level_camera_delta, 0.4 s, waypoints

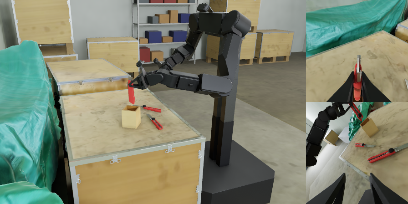R 64 451 1725, -21 26 -94, -69 64 33, 40. L -113 394 1347, -90 34 27, 26 -7 96, 12. Base. Camera 628, 0 34 94, 100 0 0

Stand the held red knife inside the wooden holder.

R500500500500500500501 L495503491500499499488 B500500500
